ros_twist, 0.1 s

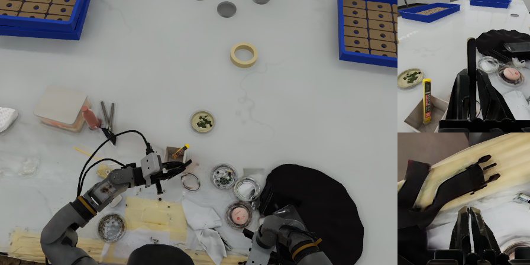R 134 -214 29, -27 7 -96, 33 94 -2, 3. L 325 23 162, 39 -90 -20, -92 -40 0, 10. Camera 39 -40 1030, 42 2 -91, 11 -99 2

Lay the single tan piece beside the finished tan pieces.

right_twist: {linear: {x: 0.000, y: 0.004, z: -0.018}, angular: {x: 0.02, y: 0.02, z: 0.00}}
right_gripper: {position: 0.001}
left_twist: {linear: {x: 0.045, y: 0.022, z: 0.017}, angular: {x: -0.24, y: -0.17, z: 0.51}}
left_gripper: {position: 0.004}
